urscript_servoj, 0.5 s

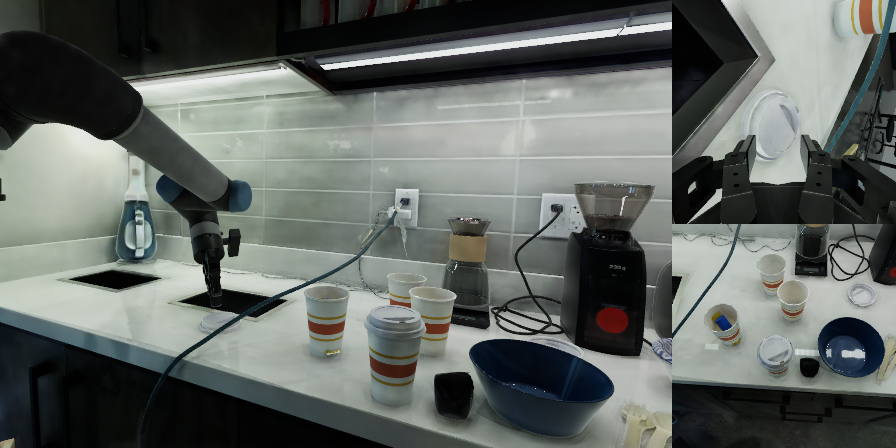R joints -138 -51 76 -79 -121 59, 428 391 58, -2 -72 -69, -11 -69 72, 41. Camera 253 -410 308, 53 84 -10, 85 -53 3
servoj([-2.4108, -0.8975, 1.3225, -1.3708, -2.1182, 1.0343])
rq_move(133)

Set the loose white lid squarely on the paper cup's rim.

servoj([-2.6490, -1.2786, 1.8355, -2.0554, -1.6768, 1.2670])
rq_move(1)
